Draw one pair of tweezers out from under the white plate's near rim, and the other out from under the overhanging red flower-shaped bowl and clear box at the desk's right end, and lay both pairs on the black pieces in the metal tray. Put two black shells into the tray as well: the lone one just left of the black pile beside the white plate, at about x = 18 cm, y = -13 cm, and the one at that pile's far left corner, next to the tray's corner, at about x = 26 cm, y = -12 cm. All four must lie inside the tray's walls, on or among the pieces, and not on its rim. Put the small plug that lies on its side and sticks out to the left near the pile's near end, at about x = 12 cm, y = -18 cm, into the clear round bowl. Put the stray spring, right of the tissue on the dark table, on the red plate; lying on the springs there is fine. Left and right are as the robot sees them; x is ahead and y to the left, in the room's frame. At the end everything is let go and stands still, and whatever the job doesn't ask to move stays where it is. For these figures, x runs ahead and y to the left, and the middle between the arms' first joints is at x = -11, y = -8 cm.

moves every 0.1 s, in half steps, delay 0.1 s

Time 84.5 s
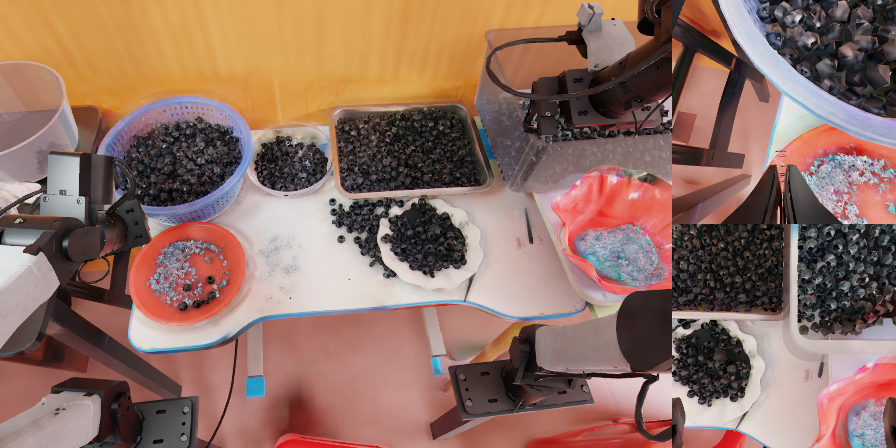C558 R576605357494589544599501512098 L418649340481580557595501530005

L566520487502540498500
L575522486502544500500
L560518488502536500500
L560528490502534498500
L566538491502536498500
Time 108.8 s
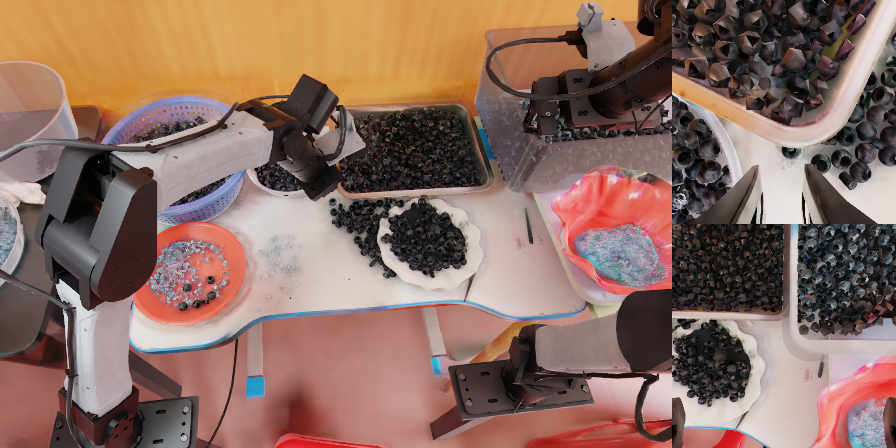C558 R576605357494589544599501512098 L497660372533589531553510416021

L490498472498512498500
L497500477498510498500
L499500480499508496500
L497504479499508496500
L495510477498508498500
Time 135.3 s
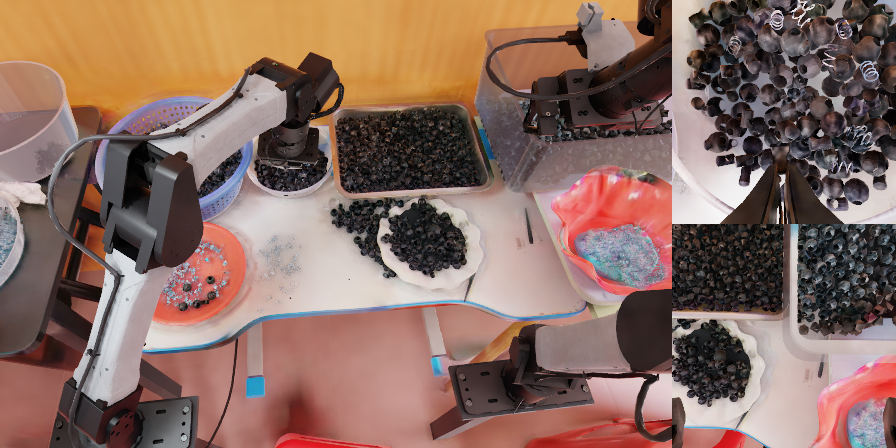C558 R576605357494589544599501512098 L477661384485595528599516500006

L489546507497498506500
L489544507497498508500
L491542509499498506500
L493542507499498506500
L490540503497500508500
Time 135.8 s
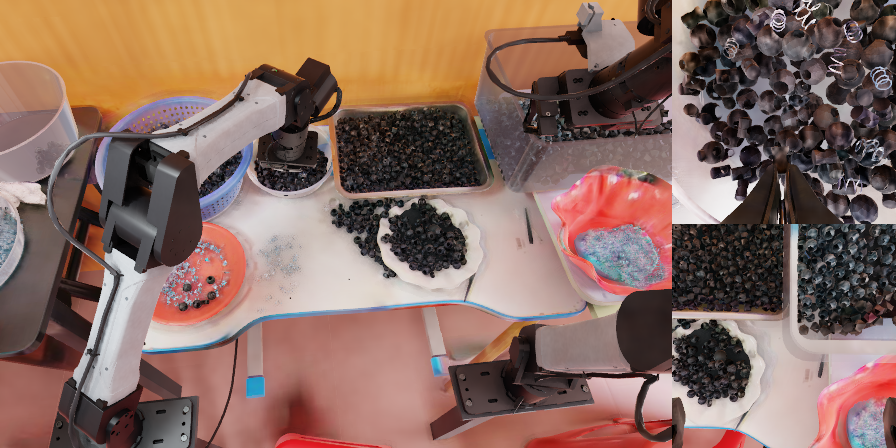C558 R576605357494589544599501512098 L476664385485595529599515501006

L492534503497500508500
L491532505497498508500
L491530505497498506500
L493530505497498506500
L493528505499500506500
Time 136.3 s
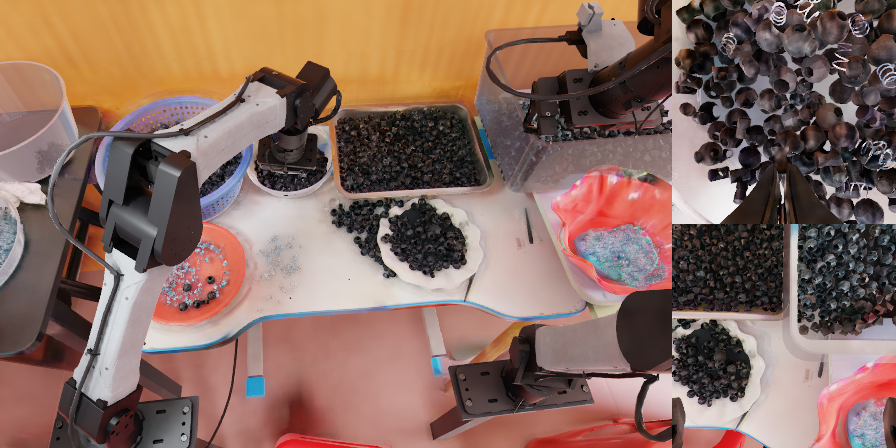C558 R576605357494589544599501512098 L476665385485595528599516501006

L493528505499500506500
L493530503497500506500
L493528503497498506500
L493526505499498506500
L493526505499498506500
L493526505499500506500
L493526505497500506500
L493528503497500506500
L493526505499498506500
L495526503499498506500
L495526503497498506500
L495526503497500506500
L495526503499500506500
L495526503499500506500
L495526503497498506500
L495526503499498506500
L495526505499500506500
L495526505499500506500
L495526503499500506500
R488518484498506500460 L495538503499498506500
R478534471498512500460 L495548503499498506500
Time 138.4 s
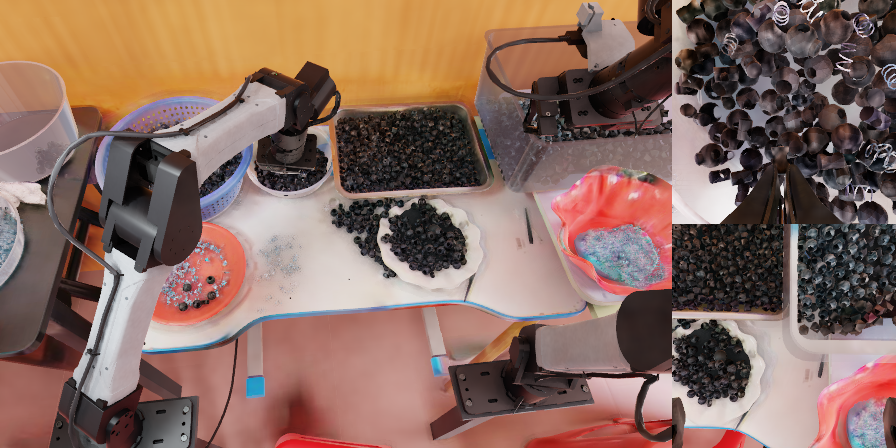C558 R576606357494589544599501512088 L476666385485595528599516501006

R468552453496518499460 L493546503497498506500
R469556447496526499460 L494538501497500508500
R473560446494530501470 L493534503497500508500
R487544464496528499489 L493534503497500508500
R491548466498532502500 L493532503497498506515
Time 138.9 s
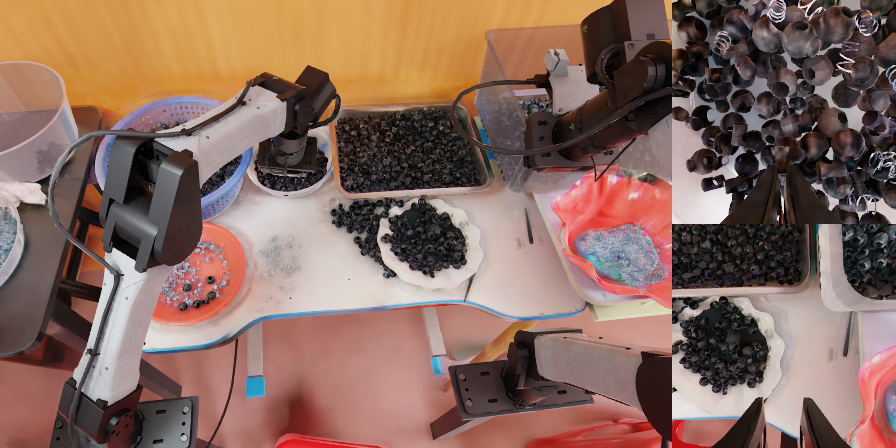C558 R568616348496591541600502506019 L476667385485595529599516501006

R489558466497534504500 L493530503497498506515
R484570453495536505500 L495530503499498506508
R491552466497532504500 L495530503499500506500
R495554467499536506500 L496516499497500506500
R494562469499538508500 L497500493497500508500
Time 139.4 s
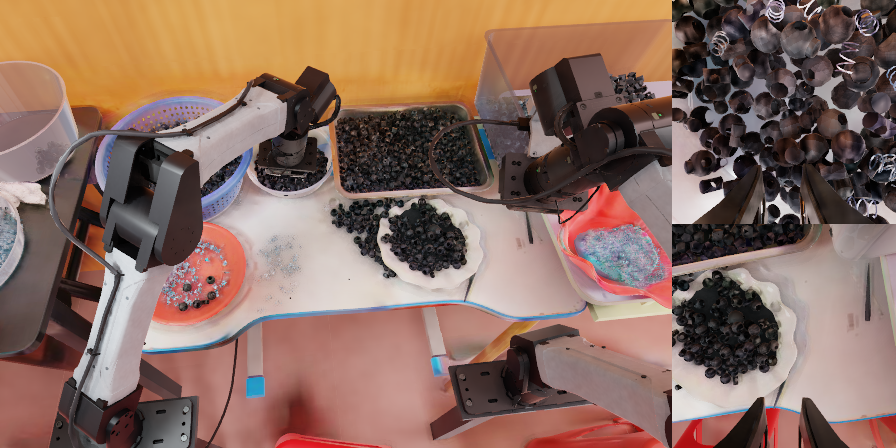C558 R564627340500592539599504491018 L476668385485595529599516501020

R491574460497540510500 L501484492499498506500
R493574461498544512500 L505454495504500501500
R495574463498546512500 L507428495510502497500
R497572465500546512500 L505408491513504494500
R497572467500542512500 L498392484518508488500
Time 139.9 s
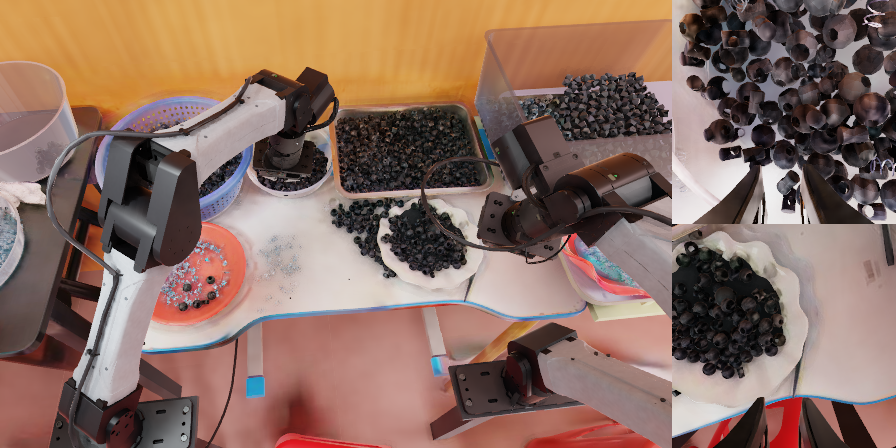C558 R560642332501593536595511471018 L473665381482596523598519500020

R499574467501542510500 L490396472518512486500
R498576469501540508500 L483412461514516484500
R503552480501532504500 L492448473508514489500
R506548489504526501500 L490458474506514489540
R505544495508518499500 L487464478506514489540
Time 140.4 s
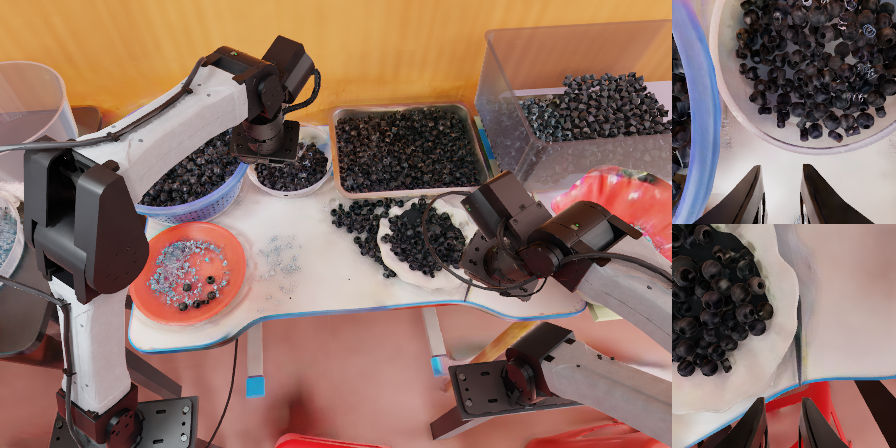C558 R558655326502594535587516453018 L471646375492594534599511495030

R507550491505514497500 L484462473504514488519
R509542493505512497500 L489454480508512489500
R508532497505510497500 L496462485508510489500
R508530497505508495500 L498476488505510491500
R508526497505506495500 L499484490503508492500
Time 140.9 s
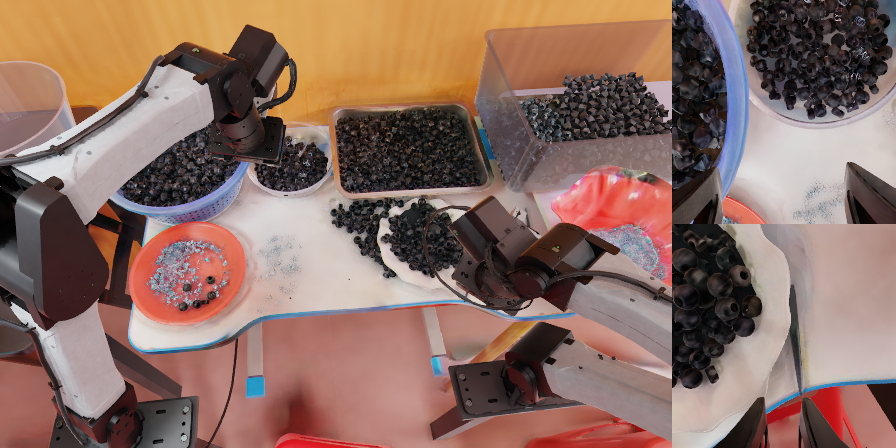C558 R557663325502593537584518449018 L467639370499593537599506489059

R508524499505506495500 L499486492503506494500
R508522499507504495500 L501484494503506494500
R508522499505504493500 L499484494503506494500
R510524499505504493500 L497484493503506494500
R510520501505504495500 L499486494503504494500
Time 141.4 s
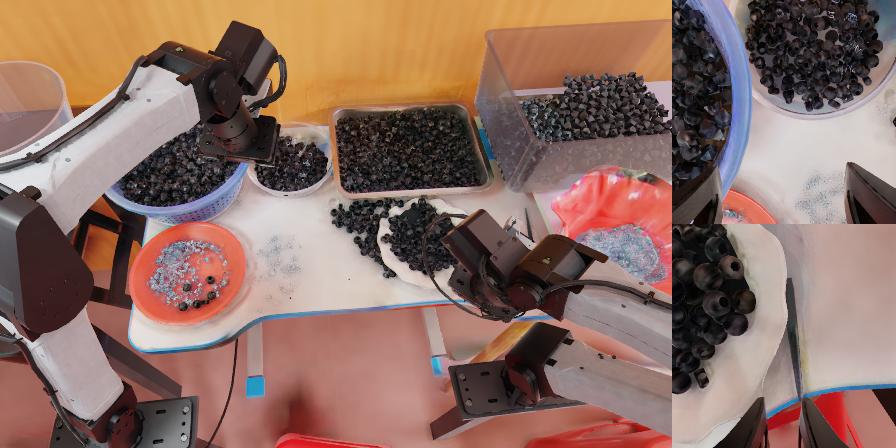C558 R557667324503592539584519449018 L466636368502593538599503486059

R512516500503504492500 L501490496503504494500
R510510499503504494500 L504494499
R510508499503502494500 L504496501
R510508499503502494500 L504498503
R510508499503502494500 L504496503
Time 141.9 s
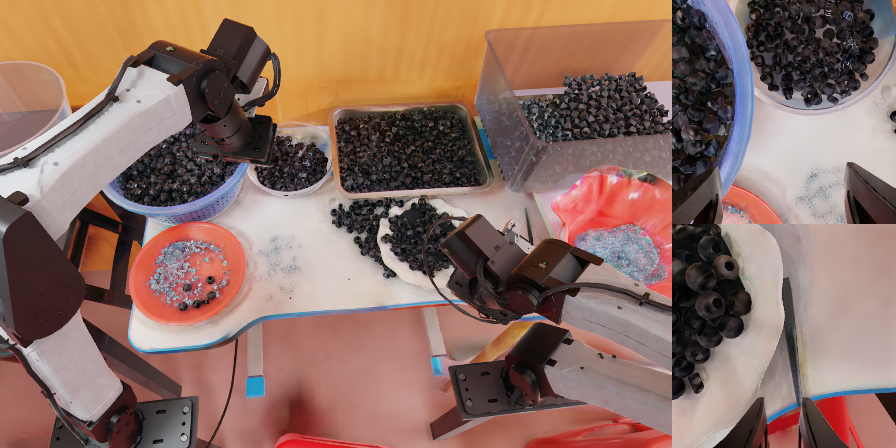C558 R557668324504592540583519448018 L465635367504592538599502485059

R508506501503502494500 L504496503
R508506501503502494500 L504496503
R508506501 L504496503
R510506501 L504496503
R510506501 L503494505
R510506501 L503494505
R510506501 L504496503
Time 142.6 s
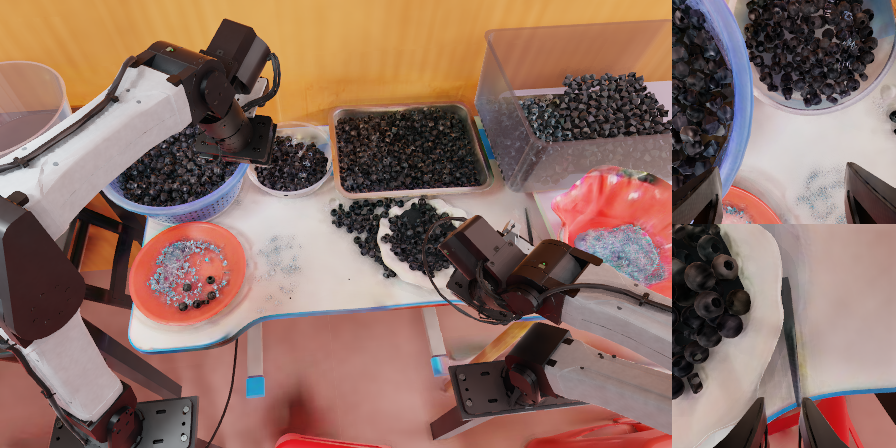C558 R557668324504592540583519448018 L465635367504592538599502484059

R510506501 L504496503
R510506501 L504496503
R510506501 L504496503
R508506501 L504496503
R504504501
hold
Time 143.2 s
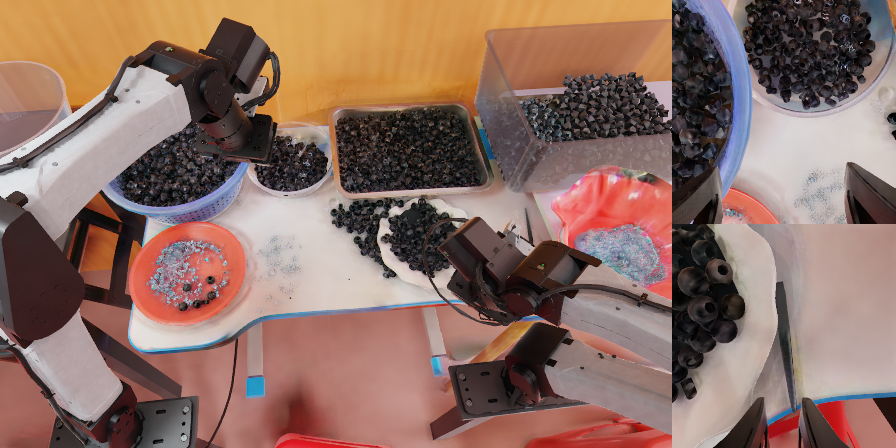C558 R558669324505591541583518448018 L465635368505592539599501484059

hold
hold
hold
hold
hold
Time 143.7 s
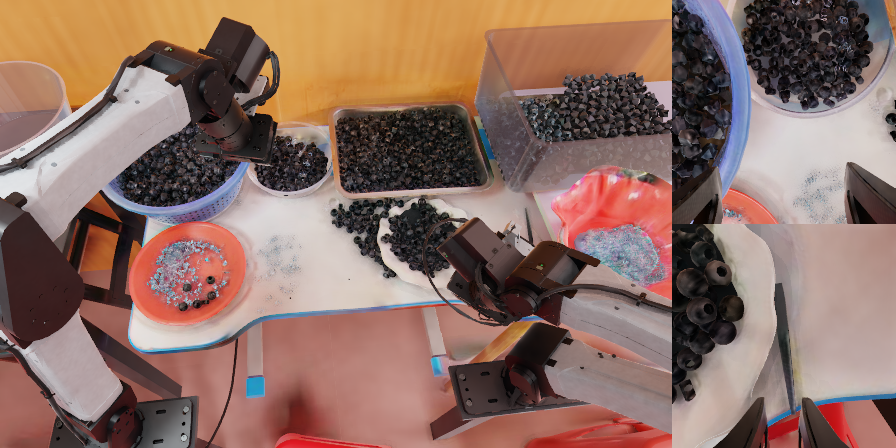C558 R558669324506591541583518448018 L466635368506592539599501484059

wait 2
R502506500496502497500
R502510502495502495500
R503512505495502495500
R503512505495504495500
R506512503493504495500
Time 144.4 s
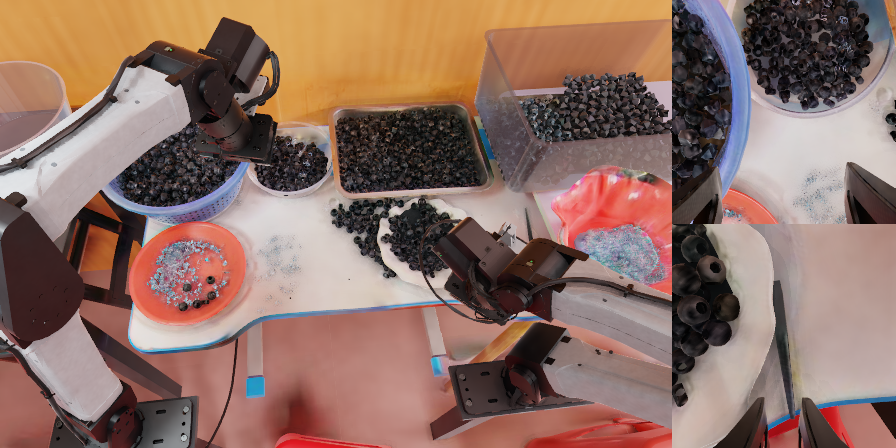C558 R557671325508592539584515447018 L466635368506592539599501484059

R508510501493504495500
R506510503494504497500
R501510504496502497500
R502512502495502495500
R504514501493502495500
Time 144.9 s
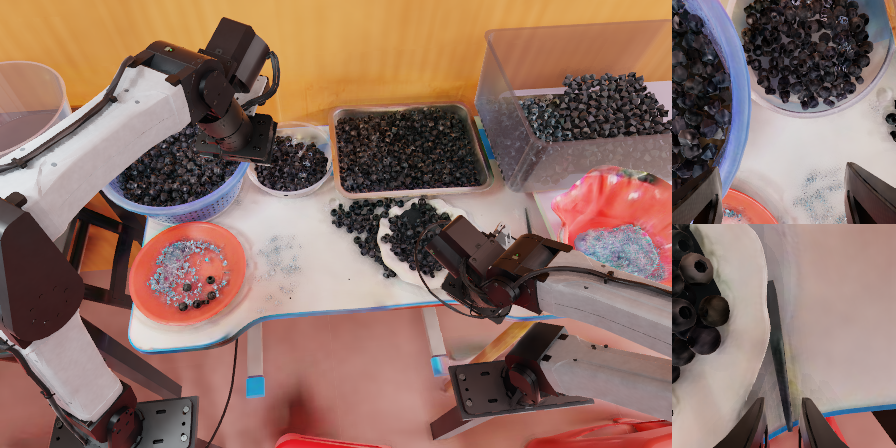C558 R558674325512593535583510445018 L466635368506592539599501484059

R504514501493502495500
R502514500493502495500
R505514497491502495500
R500500500500500500500
R500500500
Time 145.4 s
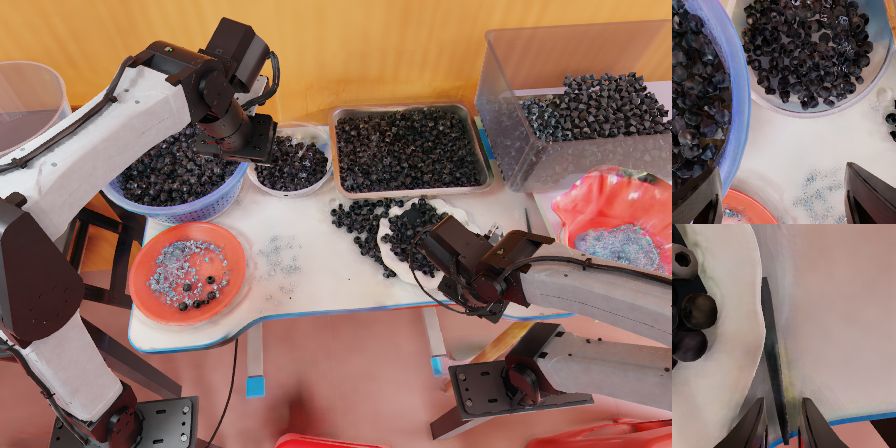C558 R558676325516593532583504445018 L466635368506592539599501484059

hold
R502504498
R502504498498502498495
R502504498498502498495
R502502498498500500492
R500500498498500502493
R500502498498500502495
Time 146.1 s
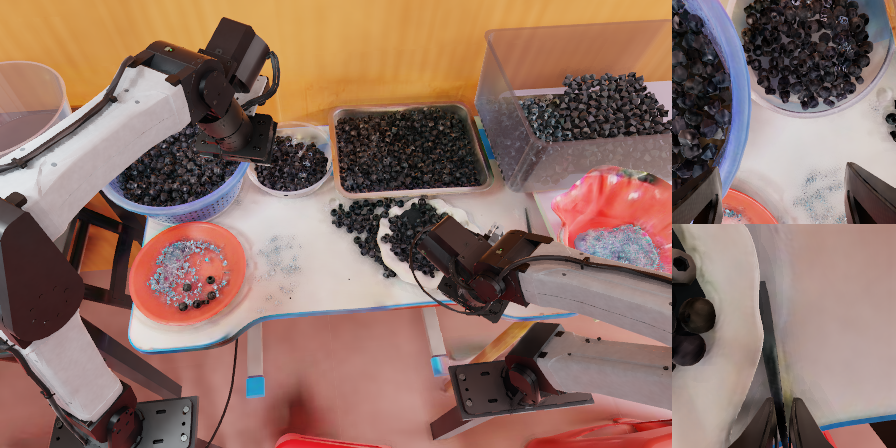C558 R559676325518593532583504445007 L466635368506592539599501484059

R499502496498500502495
R499502496
R501502496
R501502496
R501502496496500501505
R501504496
R499502496
R499502496
R499502496
R499502496
R499502496
R501502496
R499502496
R499502496
R499502496
R501502496
R499502496
R499502496
R499502496
R499502496
R499502496
R499502496
R499502496
R498502498
R498502498
R498502498
R496502497
R498502498
R510484497
R522466499
R513432508
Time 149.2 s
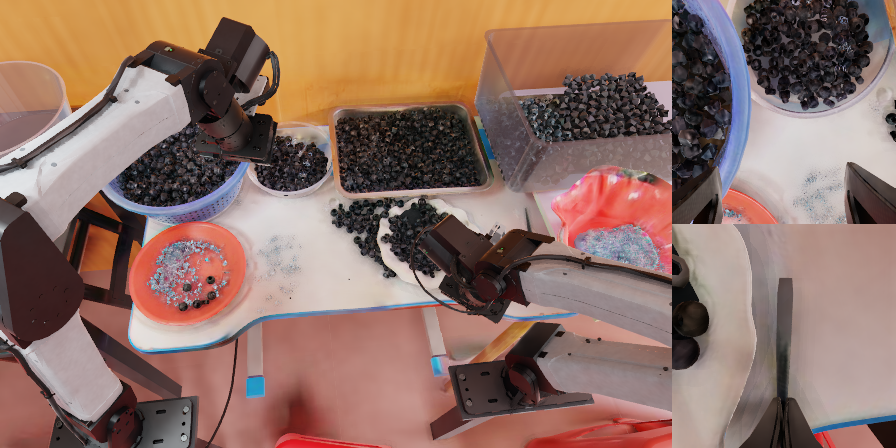C558 R560676324519593530583502444003 L466635368506592539599501484059

R492400529507496505500
R477382561511490506500
R477384578511486506500
R484414587508478501500
R485444591506470499500
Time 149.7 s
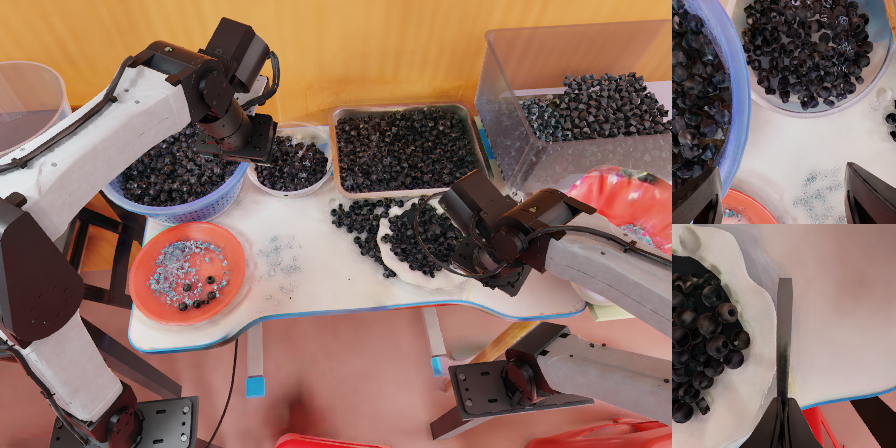C558 R560659331516594530583503445003 L466635368506592539599501484059

R488462587503466496500
R485468593504462499500
R484470599506460499500
R486474599505458497500
R488476569505468497500
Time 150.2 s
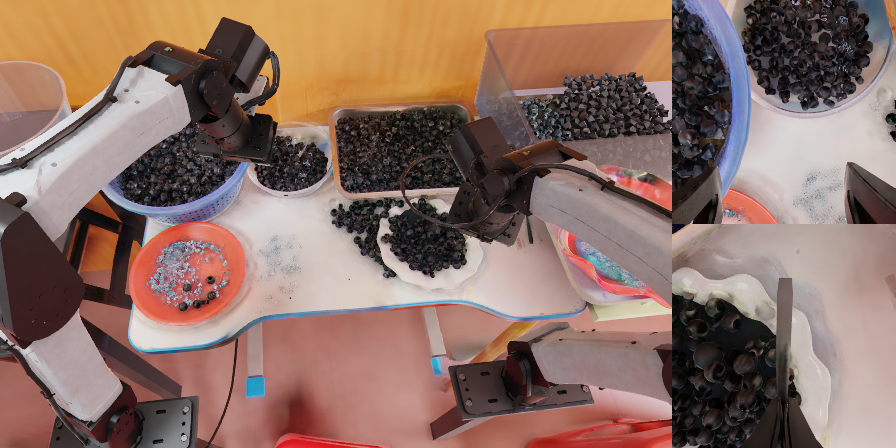C558 R559656347512595530591501459003 L466635368506592539599501484059

R488474571506468499500
R488472583506468499500
R487472603508466499500
R489476575506472499500
R488476573506472499500
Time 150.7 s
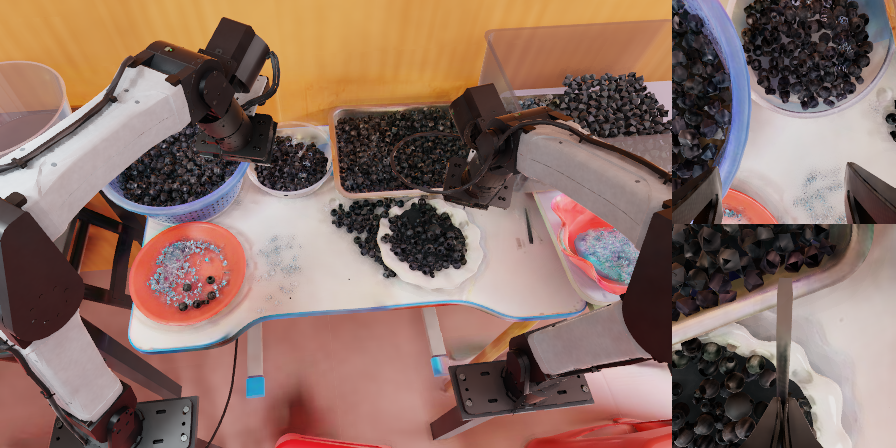C558 R557656361507595530597500476003 L466635368506592539599501484059

R488472585508470499500
R488472601508466499500
R491476576508474499500
R489476577508472499500
R488474585508470499500
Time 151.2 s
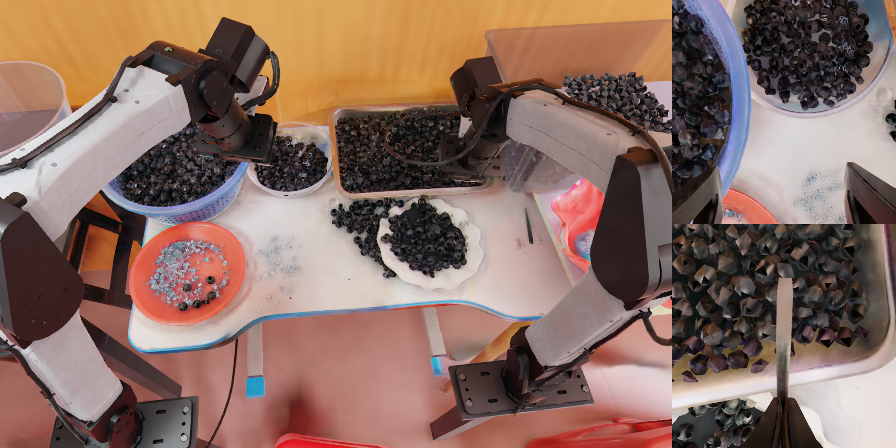C558 R556656374502595530600500492003 L466635368506592539599501484059

R488474601508468499500
R492478572506474499500
R492486570506474499500
R491494578504474499500
R492500588504474499500
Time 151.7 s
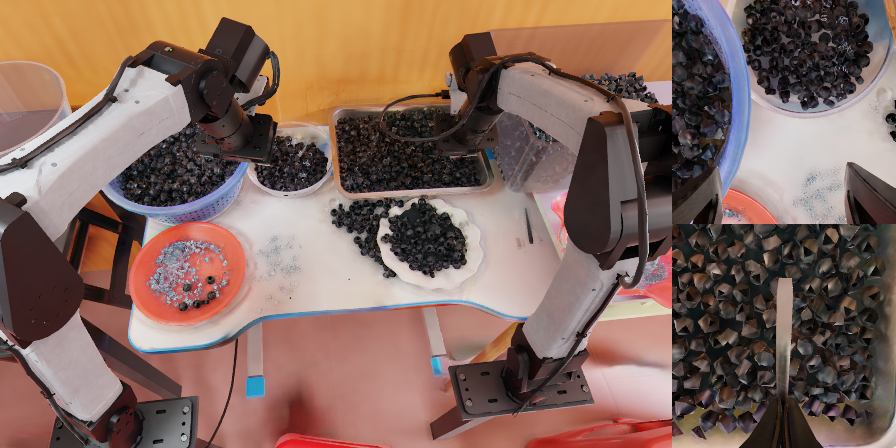C558 R554656389498595531600499508003 L466635368506592539599501484059

R494516568504478499500
R495522548506484501500
R496520540508488501500
R497518534506492501500
R498512526504494501500
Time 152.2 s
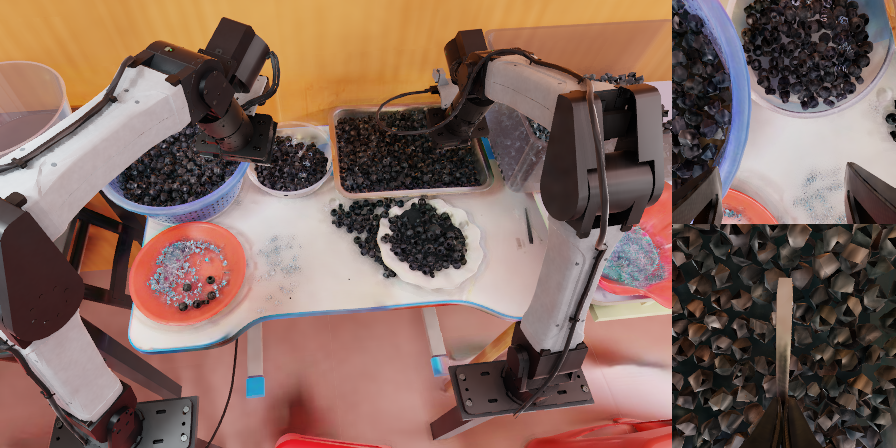C558 R553662398495595530598499518003 L466635368506592539599501484059

R499510522
R501504522506498501500
R501506520506500501500
R502510516
R502514512
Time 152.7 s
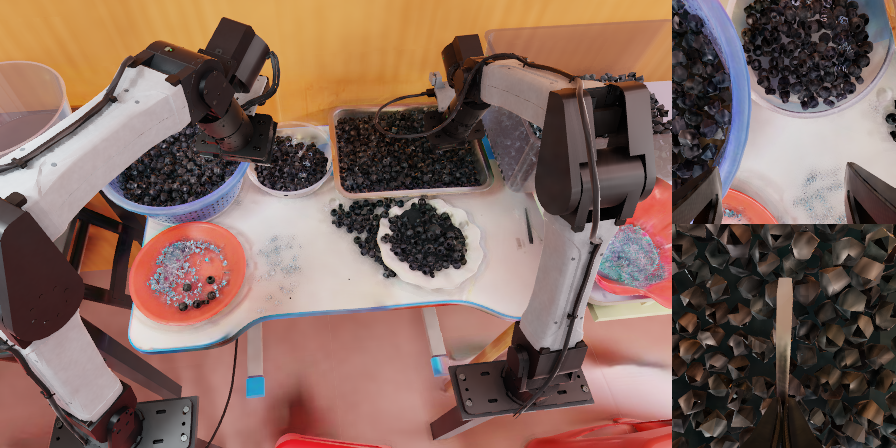C558 R553665401494595531598500520003 L466635368506592539599501484059

R503518508
R503516505
R504514501
R506510503
R504508503
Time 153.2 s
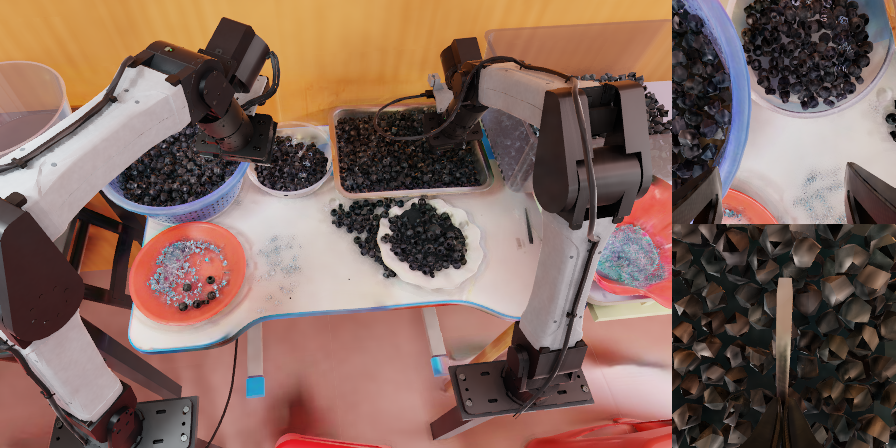C558 R553667402494595532598500520003 L466635368506592539599501484059

R504506503
R504506503
R504506503
R504506503
R504506503
R504506503
R504506503
R504504501
R504504501
R504504501
R504504501
R504504501
R504504501
R504504501
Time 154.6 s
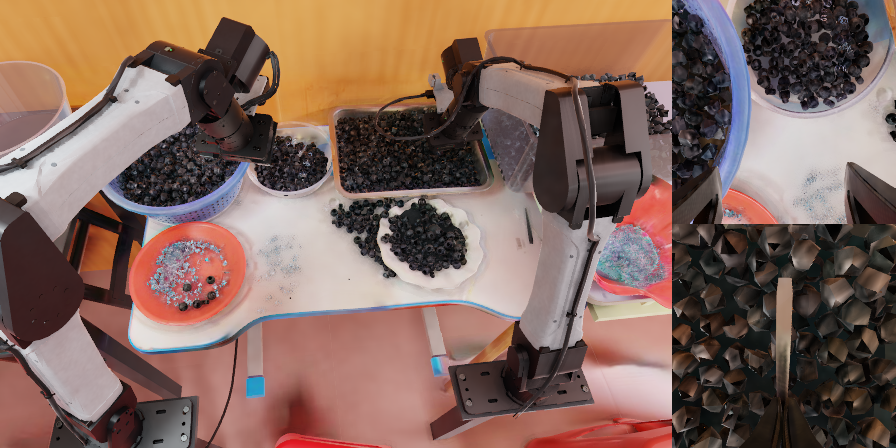C558 R553667402493594532598500520003 L466635368506592539599501484059

R502504500
R500504500
R500504500
R500504500
R500504500
R500504500
R500504498
hold
R500504498500500498514
R500504498500500498509
hold
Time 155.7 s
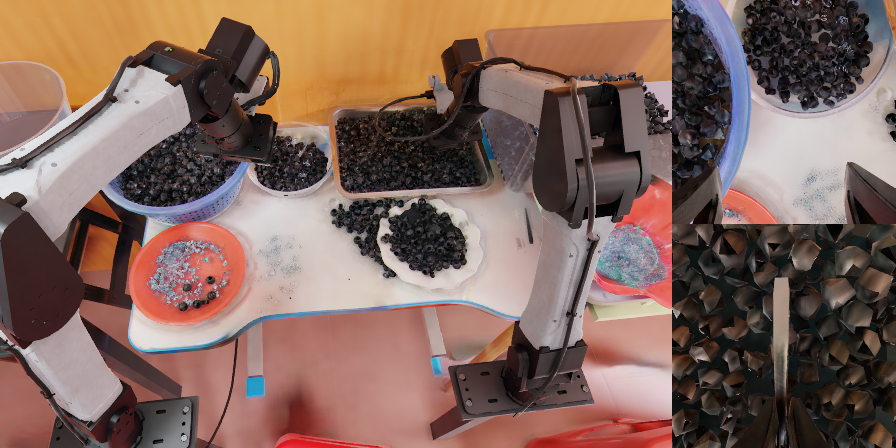C558 R553668403493594532598501520011 L466635368506592539599501484059

R505500497
R503500496
R503500496
R503500496
R503478490
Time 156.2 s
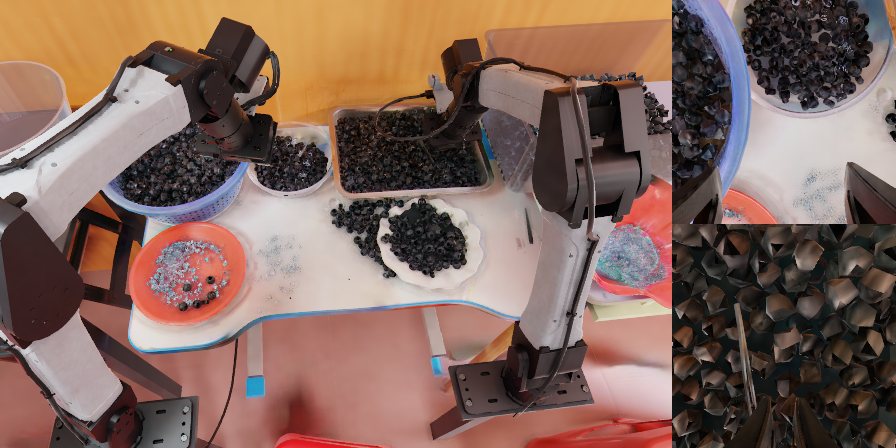C558 R552668403493594533598501520013 L466635368506592539599501484059

R504456484
R507426465502500488500
R509396451509498481500
R508390445520496471500
R499396437527492463500
R500422429526490457495
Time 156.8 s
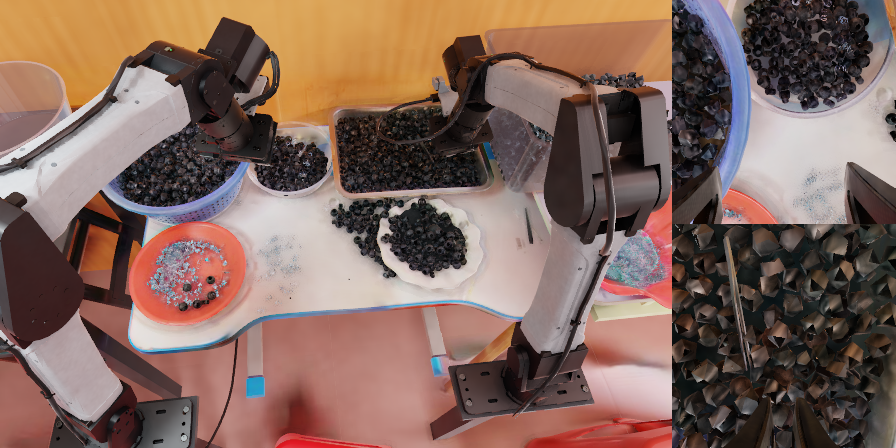C558 R555661392504596529597490521012 L466635368506592539599501484059

R510444427523492455495
R524456433525494453495
R529456437527496451495
R543464441527496451500
R552472445527496451500
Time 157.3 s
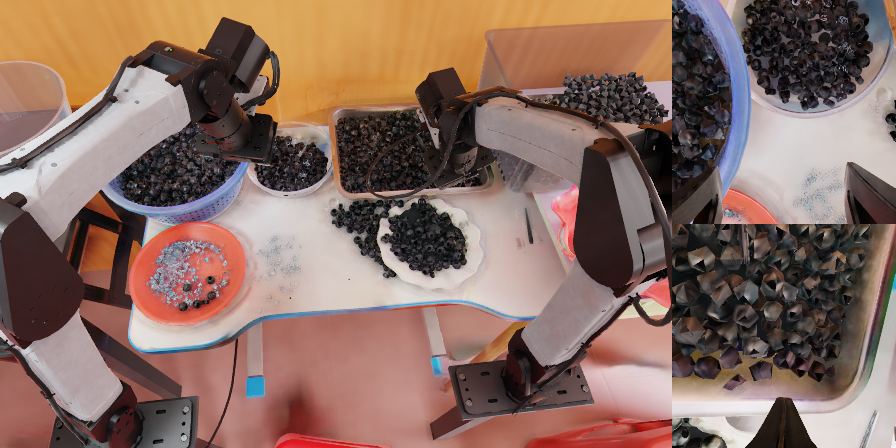C558 R558658376529588538588460526000 L466635368506592539599501484059

R543470466523498465500
R546476474521496469500
R551484479522494471505
R557492470519494468500
R561494470515494468500
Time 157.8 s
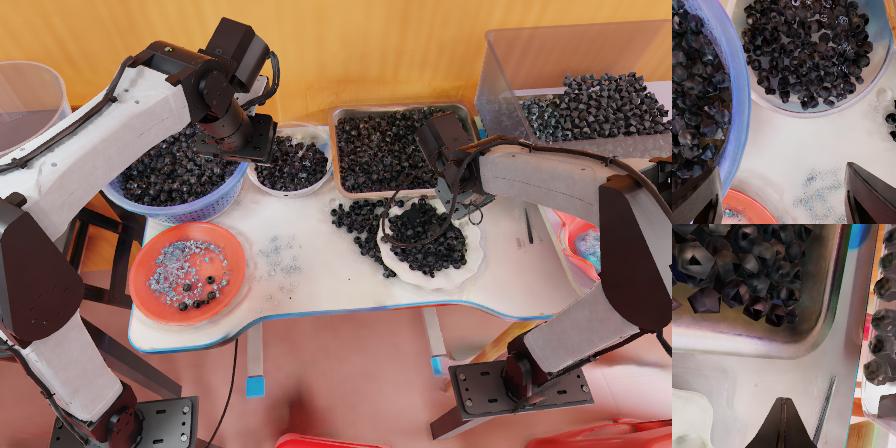C558 R568662367547575546575439524000 L466635368506592539599501484059

R562496474517494468500
R566496475514496470500
R566498475512496469500
R555494484510496475500
R546492486507496479500
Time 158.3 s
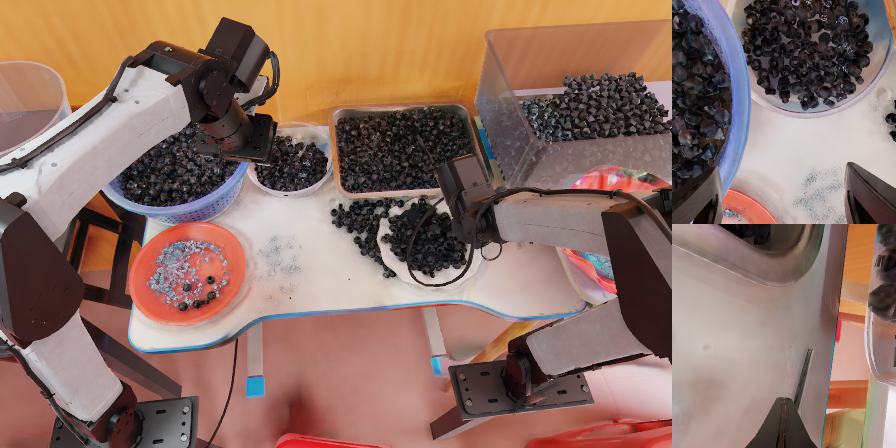C558 R580668361557563553563425521000 L466635368506592539599501484059

R537488493506496485500
R533488497506498487500
R530490500506498489500
R528492500505498491500
R520490499505498493500
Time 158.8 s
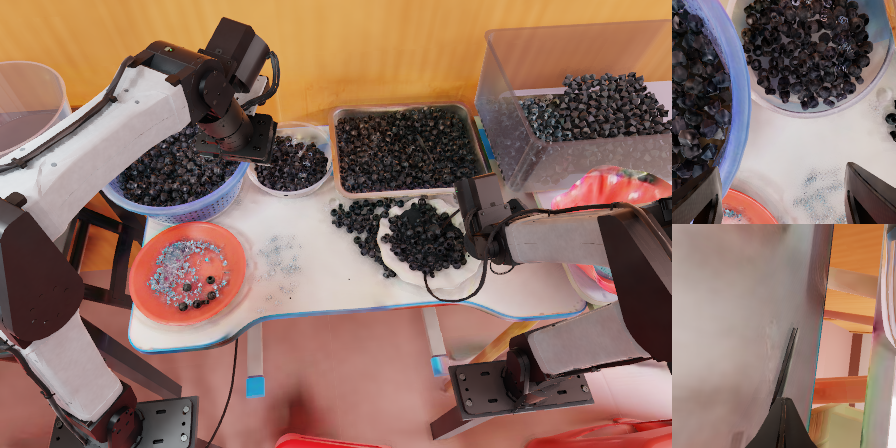C558 R587670359561557555556420520000 L466635368506592539599501484059

R516492500503498494500
R514492504
R515492506
R514496504
R511500506
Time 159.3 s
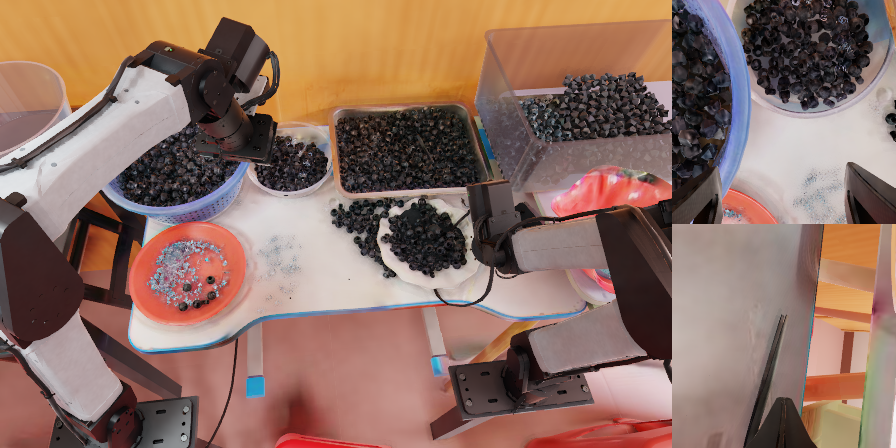C558 R592671358564554555553418519000 L466635368506592539599501484059

R509500507
R505498507
R499496506
R497492508
R497490510504496503500
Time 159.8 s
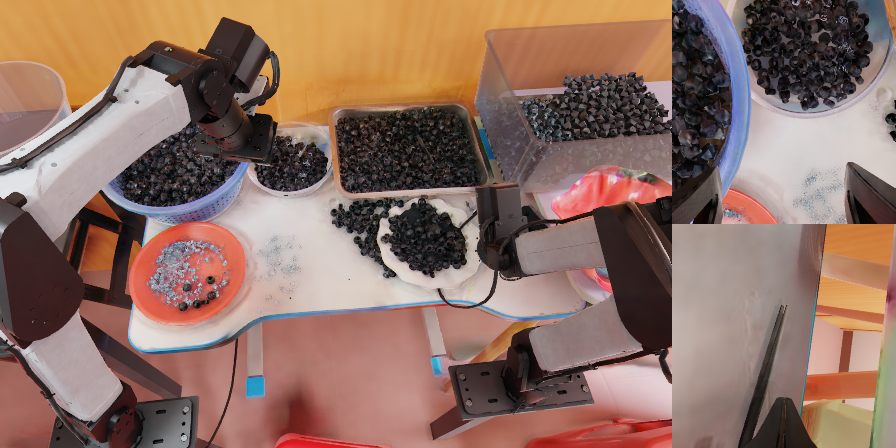C558 R594673357564554555553417521000 L466635368506592539599501484059

R497490510506498503500
R495490509506498503500
R495490507506498503500
R495488507506498503500
R495488509506498503500
R495488509506498503500
R495488509506498503500
R495488509506498503500
R495488509506498503500
R495488509506498503500
R495488509506498503500
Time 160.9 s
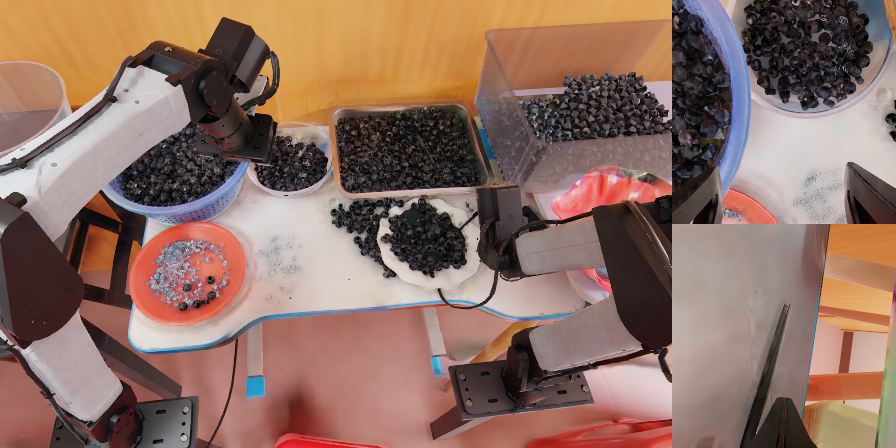C558 R594673357563555555552418521000 L466635368506592539599501484059

R497488510506498503500
R497488508506500503500
R497488508
R499488508
R499488508
R497488508
R497488508
R499488508
R499488508
R499488508
R499488508
R503490505
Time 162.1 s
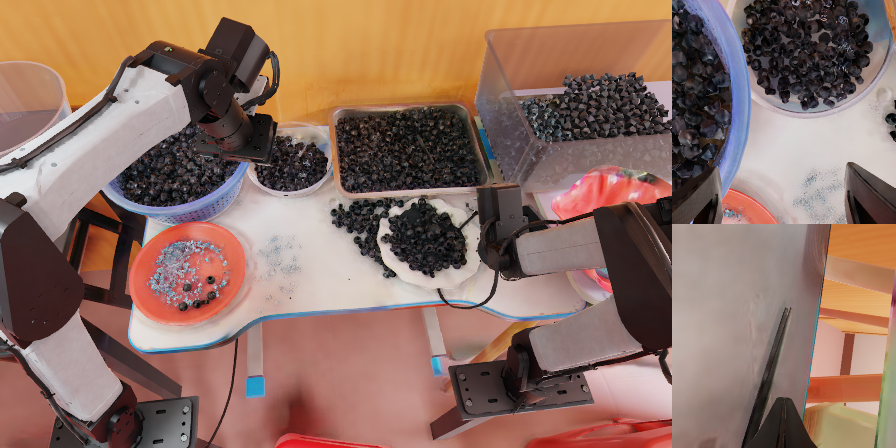C558 R594673358563555555553418521000 L466635368506592539599501484059

R508496501502504500500
R510500499
R510504497498504500500
R508504497
R506504499
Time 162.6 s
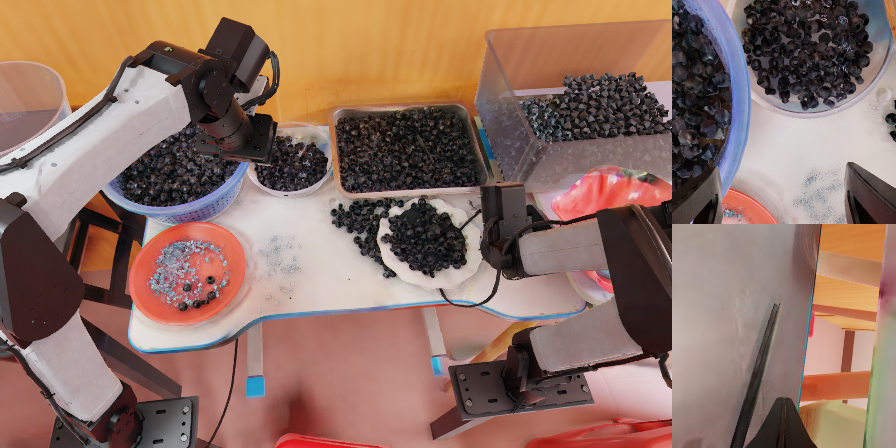C558 R595672357564555555554418519000 L466635368506592539599501484059

R505508497496502499500
R503514496492500497500
R501520494490500497500
R501522492488500496500
R499520492490500499500
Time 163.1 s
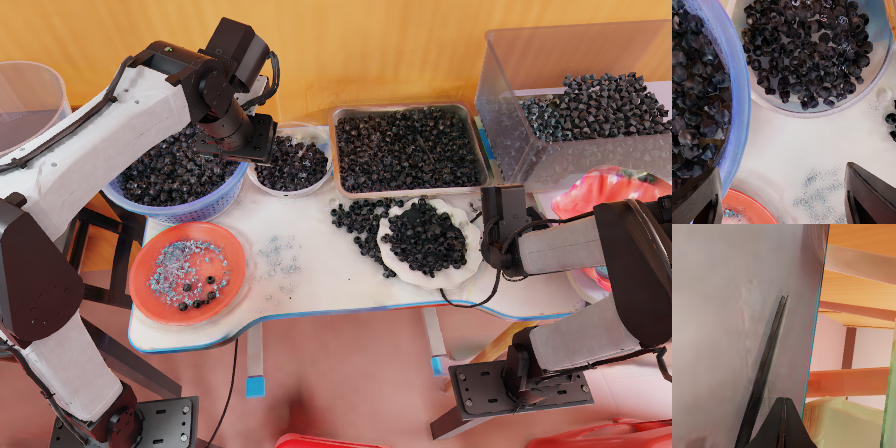C558 R596674357564556553554418521000 L466635368506592539599501484059

R499518492490498499500
R499516492492498499500
R497518490492498499500
R498522488490498501500
R498522486488498500500
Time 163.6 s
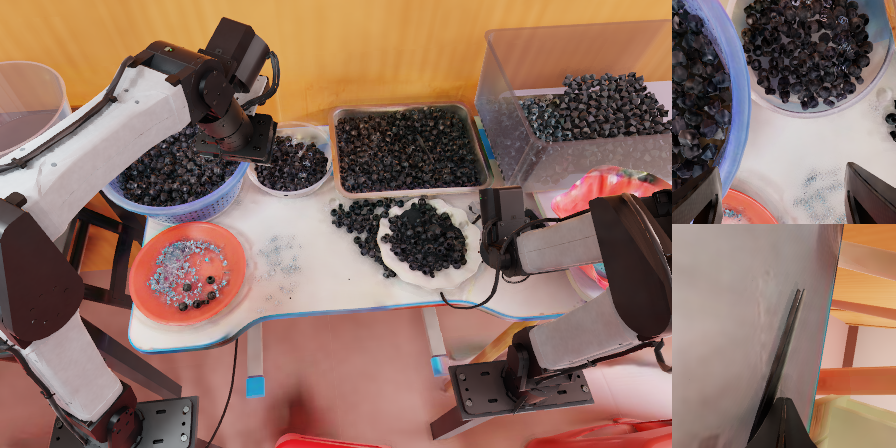C558 R596675356564557551553419523000 L466635368506592539599501484059

R498526484486498500500
R497530479484498500500
R497530479484496500500
R500500500500500500500
hold
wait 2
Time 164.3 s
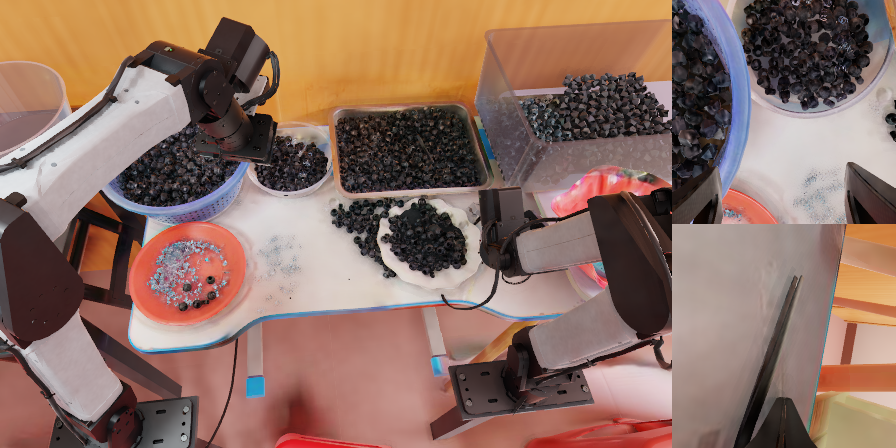C558 R596676355565557550553418524000 L466635368506592539599501484059

R497512492494498501500
R496522485490498503500
R491522495491496509500
R485520504494494513500
R482516516495492518500
R476516525499490522500
R471518532499488524500
R467518536500484526500
R461518531498482530500
